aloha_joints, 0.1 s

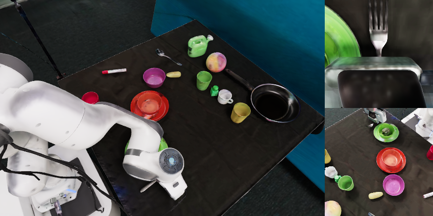R joints -17 1 -21 -145 11 141 -3, 346 -265 36, -2 13 -99, 3 -99 -13, 16. Camera 230 -435 860, 31 44 -84, 82 -57 0
[-0.297, 0.016, -0.373, -2.531, 0.189, 2.454, -0.051, 0.19]

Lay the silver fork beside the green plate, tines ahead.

[-0.296, 0.076, -0.369, -2.515, 0.247, 2.507, -0.066, 0.00]
